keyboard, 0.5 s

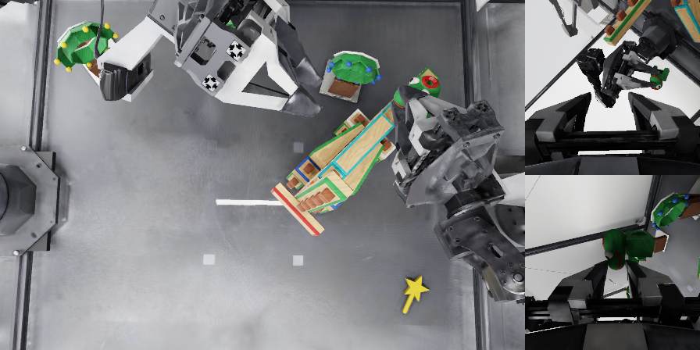R 169 417 124, -27 37 89, 4 93 -37, 24. L 42 320 105, 78 35 -53, 14 72 68, 52. Camera 712, 1 100 9, 100 -1 0

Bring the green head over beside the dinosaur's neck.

R> a21 r34 s41 i8 q11 j3 x24
